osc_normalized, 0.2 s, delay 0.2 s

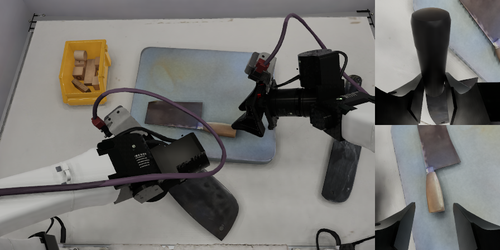R 316 -98 127, 25 84 -48, 92 -36 -15, 56. L 198 98 126, 56 22 -80, 60 -77 21, 31. Camera 1 8 736, 43 3 -90, 1 -100 -3

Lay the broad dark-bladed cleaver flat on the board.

[-0.015, -0.016, 0.101, 0.120, 0.027, -0.024, -0.22, 0.012, -0.063, 0.057, -0.041, -0.103, -0.173, 1.00]
